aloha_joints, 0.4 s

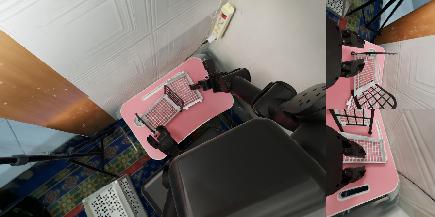R joints -10 -19 5 -40 -31 23 16, 365 -354 25, 47 17 -87, -18 -94 -28, 30. L joints 4 5 -56 -60 31 -17 46, 295 21 109, 76 7 -64, 9 -100 0, 41. Camera 173 48 1153, 18 -14 -97, -65 -76 -1
[0.066, 0.085, -0.969, -1.040, 0.534, -0.292, 0.810, 0.50, -0.182, -0.333, 0.094, -0.704, -0.533, 0.405, 0.279, 0.36]

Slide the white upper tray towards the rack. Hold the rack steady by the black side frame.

[0.065, 0.083, -0.968, -1.036, 0.536, -0.296, 0.815, 0.00, -0.191, -0.338, 0.104, -0.690, -0.533, 0.401, 0.288, 0.00]
